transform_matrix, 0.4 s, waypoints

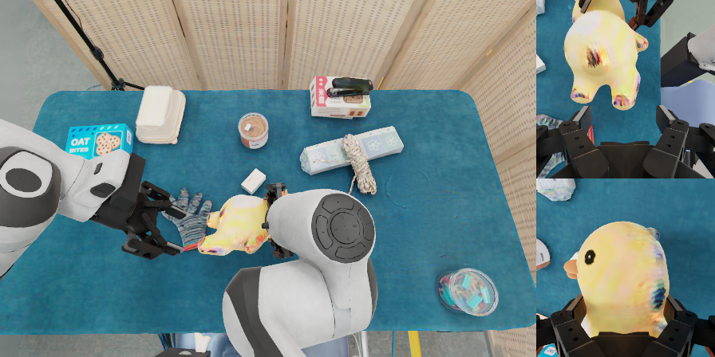R 420 11 165, 23 23 -94, -94 -19 -28, 80. L 370 189 214, -16 -63 -76, -91 -20 36, 71. Camera 281 9 759, 36 2 -93, 8 -100 0
right matrix: 0.240 -0.942 0.233 0.420 -0.955 -0.186 0.231 0.011 -0.174 -0.278 -0.945 0.165; gripper: 0.080
left matrix: 0.376 -0.912 -0.164 0.370 -0.749 -0.195 -0.633 0.189 0.545 0.360 -0.757 0.214; gripper: 0.071

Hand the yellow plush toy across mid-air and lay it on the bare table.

right matrix: 0.240 -0.942 0.235 0.419 -0.955 -0.186 0.231 0.011 -0.174 -0.280 -0.944 0.165; gripper: 0.040
left matrix: 0.397 -0.902 -0.170 0.358 -0.762 -0.220 -0.609 0.139 0.512 0.371 -0.775 0.162; gripper: 0.064
